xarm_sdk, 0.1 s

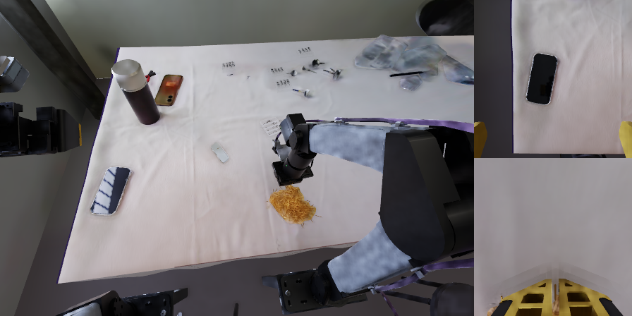R 288 -211 12, 0 0 -100, 11 -99 0, 0. L 278 281 312, 44 0 -90, 1 -100 0, 93. Camera 57 3 584, 50 -11 -86, -12 -99 6
right.set_servo_cartesian([287.7, -211.4, 12.0, 180.0, 0.1, 6.1])
right.set_gripper_position(4)
left.set_servo_cartesian([277.5, 280.8, 311.7, 179.9, -26.4, 0.6])
left.set_gripper_position(850)

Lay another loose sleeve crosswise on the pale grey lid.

right.set_servo_cartesian([287.7, -210.4, 28.1, 180.2, 0.1, 6.1])
right.set_gripper_position(0)
left.set_servo_cartesian([277.5, 280.8, 311.8, 179.9, -26.4, 0.6])
